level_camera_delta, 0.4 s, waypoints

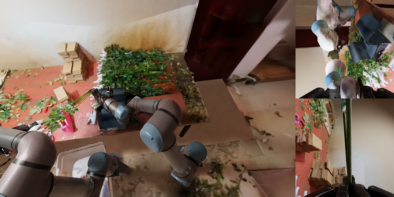R -409 749 526, -79 9 60, 2 -99 17, 7. L -669 729 273, 63 21 75, -18 98 -12, 31. Camera 1103, -2 85 53, 100 2 0

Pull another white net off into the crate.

R500500500500500500493 L504500494500498501469
